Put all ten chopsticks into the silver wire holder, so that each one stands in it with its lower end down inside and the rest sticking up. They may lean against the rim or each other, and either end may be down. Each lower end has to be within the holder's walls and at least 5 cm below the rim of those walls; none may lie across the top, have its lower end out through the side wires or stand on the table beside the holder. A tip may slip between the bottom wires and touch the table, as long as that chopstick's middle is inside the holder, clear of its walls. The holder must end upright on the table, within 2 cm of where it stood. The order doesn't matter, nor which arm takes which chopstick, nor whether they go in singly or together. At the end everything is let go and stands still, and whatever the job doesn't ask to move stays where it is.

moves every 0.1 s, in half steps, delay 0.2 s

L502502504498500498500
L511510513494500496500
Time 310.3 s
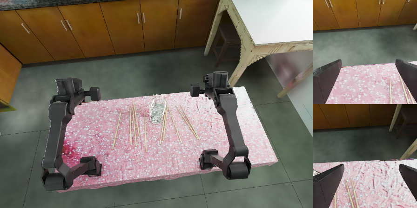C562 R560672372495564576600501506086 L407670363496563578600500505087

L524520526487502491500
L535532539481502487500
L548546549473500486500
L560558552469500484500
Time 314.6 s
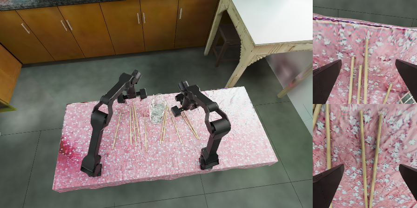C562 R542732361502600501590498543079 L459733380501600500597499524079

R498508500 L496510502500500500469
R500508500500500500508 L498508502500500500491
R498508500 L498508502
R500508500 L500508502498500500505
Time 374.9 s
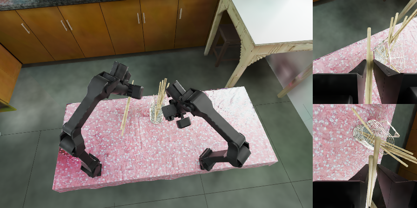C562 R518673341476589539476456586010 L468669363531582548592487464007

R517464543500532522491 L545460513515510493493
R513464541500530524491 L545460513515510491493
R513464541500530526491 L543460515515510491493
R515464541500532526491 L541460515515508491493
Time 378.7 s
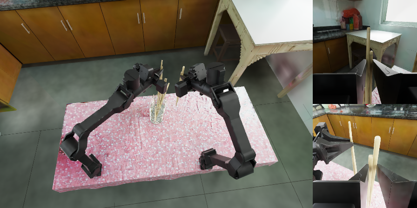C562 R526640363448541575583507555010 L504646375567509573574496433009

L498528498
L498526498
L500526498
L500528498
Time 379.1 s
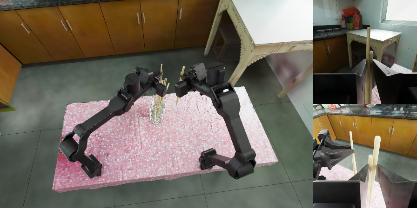C562 R526640363448541575583507555010 L504652374567509573574496433009

L498528498
L500528498
L500530498
L498530498
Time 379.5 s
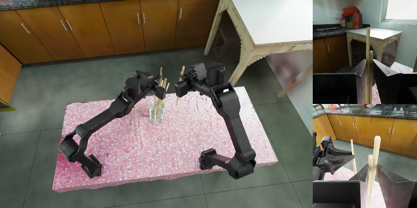C562 R526640363448541575583507555010 L504657374567509573574496433009

L500528498
L500528498
L500528498
L500528498
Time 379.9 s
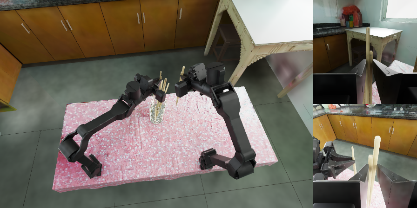C562 R526640363448541575583507555010 L504662373567509573574496433009

L498530498498500500509
L500532498
L500532498
L500532500
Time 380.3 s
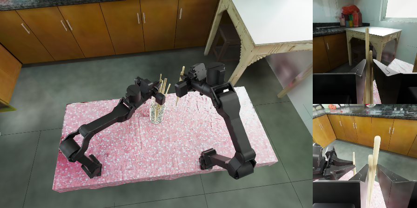C562 R526640363448541575583507555010 L503668373568509573574495432009

L500534498
L498530498
L500538498
L500544500
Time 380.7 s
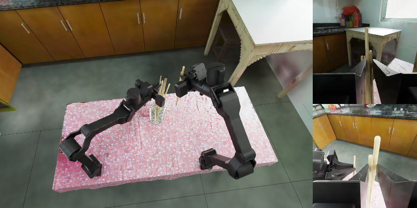C562 R526640363448541575583507555010 L503670372568506573573495432010

L500546498
L500548498
L500542498
L500548498
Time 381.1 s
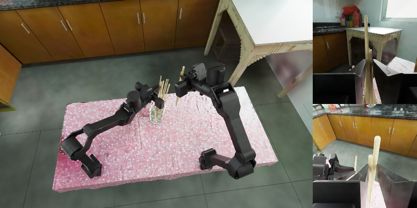C562 R526640363448541575583507555010 L503675372568506573574495433010

L500548498
L500554500496500504500
L500534500498500502523
L500532500494500504523
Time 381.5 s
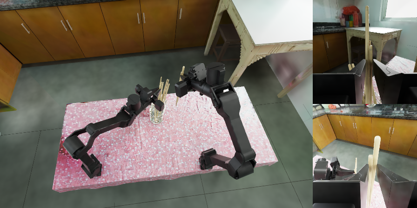C562 R526640363448541575583507555010 L503680371568504574574495432010

L498514500496500502512
L500492500
L489484489
L480476475
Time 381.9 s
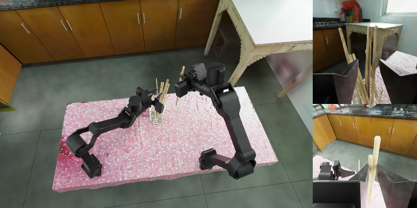C562 R526640363448541575583507555010 L503686371567509573574495433033

L451458464494498506500
L431444457489494513500
L418438454487494515500
L418440452485494515500
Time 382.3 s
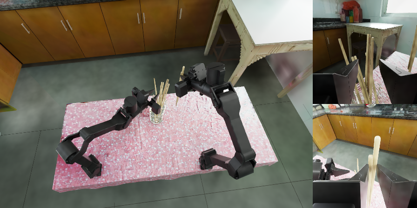C562 R526640363448541575583507555010 L494678365566514574575495434033

L418438452485492515500
L418436452485492513500
L418442454485490513500
L418440454485490513500
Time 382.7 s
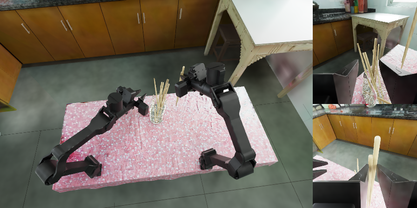C562 R526640363448541575583507555010 L478665355560528575578497438033

L452462470491494509500
L483488489
hold
hold
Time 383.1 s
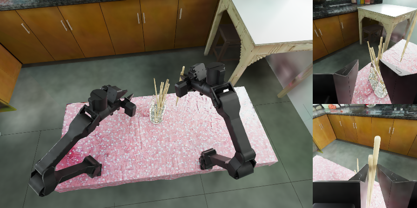C562 R526640363448541575583507555010 L468657350555536575581497442033

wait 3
R488498505500498502509
R479498510
R475498514
R475500514
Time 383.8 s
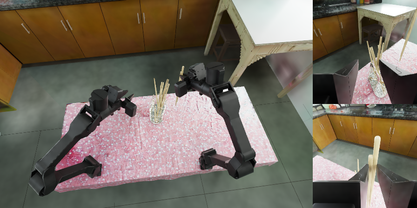C562 R523640364446541574582507556010 L468657350555536575581497442033

R475502514
R475500512
R475500512
R475500514
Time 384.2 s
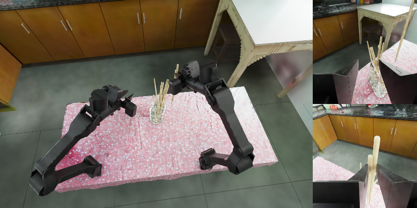C562 R518640366447541574583507556011 L468657350555536575581498442033

R475500514
R475502514
R475500512
R475500512
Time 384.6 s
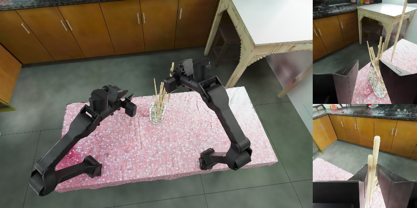C562 R513640369447541574583506556011 L468657350555536575581498442033

R475500514
R475500514
R475502514
R475500512500502502509
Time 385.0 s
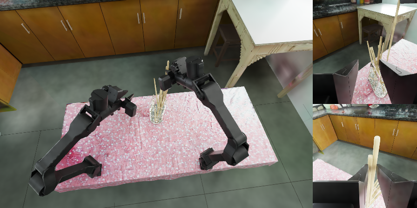C562 R508640371447541574583506556011 L468657350555536575581498442033

R475504512
R477508512
R483516509
R485524507
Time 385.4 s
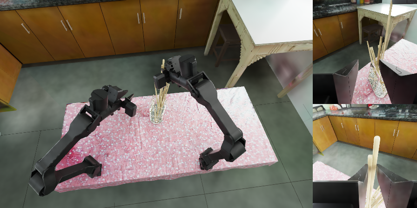C562 R504640373447540575583507555012 L468657350555536575581498442033

R490528503
R496528498
R500530498
R500530498
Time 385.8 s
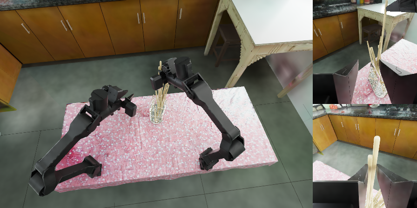C562 R501646374447541575583506555012 L468657350555536575581498442033

R500528498
R500530496
R500528496
R500530498
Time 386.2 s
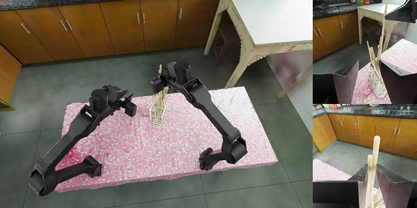C562 R501651374447541575583506555012 L468657350555536575581498442033

R500528498
R498528498
R500530498
R500532498
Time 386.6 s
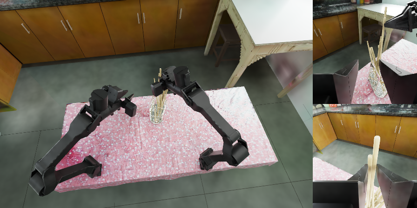C562 R501656373447540575583506555012 L468657350555536575581498442033

R500532498
R500528498
R500532498
R500528498
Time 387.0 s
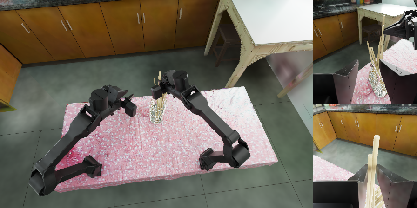C562 R501662372447541575583506555012 L468657350555536575581498442033

R500534498
R500528496
R500528496
R500530498
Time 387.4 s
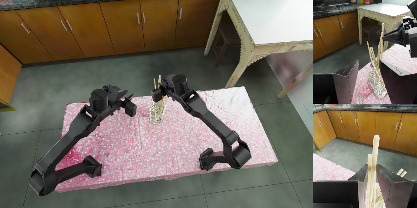C562 R501668372447541575583506555012 L468657350555536575581498442033

R500530498
R500530498
R500530496
R500530498
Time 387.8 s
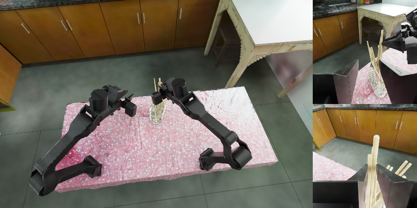C562 R501674371447541575583506555012 L468657350555536575581498442033

R498530496
R500530496
R500530498
R500532496
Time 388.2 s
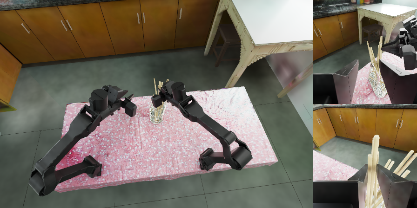C562 R501678371447540575583506555012 L468657350555536575581498442033

R500528498496500498522
R500526498494498496522
R500508500498498500511
R500498500
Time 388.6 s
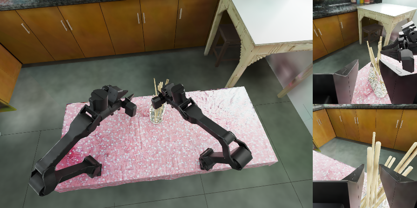C562 R501682370447540575583506555029 L468657350555536575581498442033

R509490485
R520480472
R536458449495498492500
R551446434491498485500
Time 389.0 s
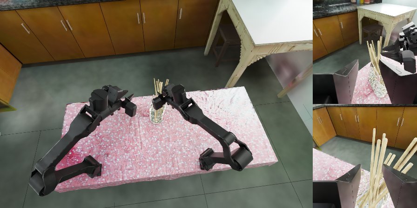C562 R503681368447541574583507556033 L468657350555536575581498442033

R557438426491496483500
R557440426491496485500
R533464455493498490500
R511486485
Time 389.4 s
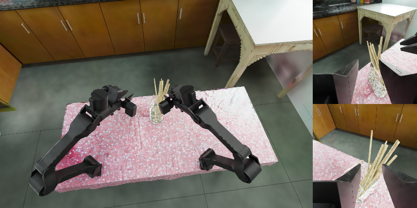C562 R512670356450549571582503557033 L468657350555536575581498442033

hold
hold
hold
hold
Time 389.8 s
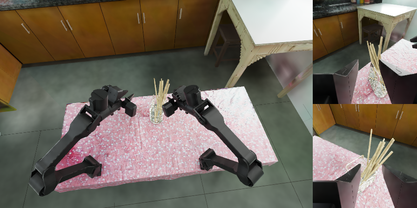C562 R514667352451552569582501557033 L468657350555536575581498442033

hold
hold
hold
hold
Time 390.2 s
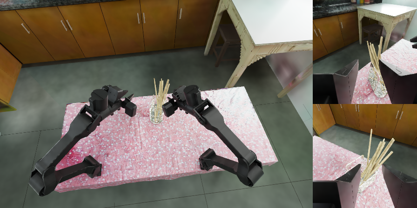C562 R514667352451552569582501557033 L468657350555536575581498442033

hold
hold
hold
hold
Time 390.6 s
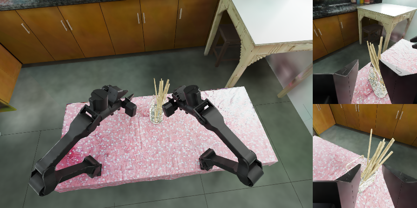C562 R514667352451552569582501557033 L468657350555536575581498442033

hold
hold
hold
hold
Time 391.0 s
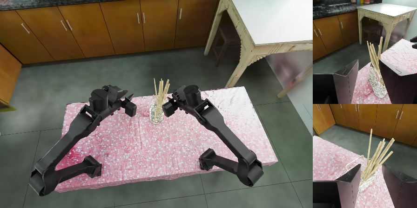C562 R514667352451552569582501557033 L468657350555536575581498442033

done
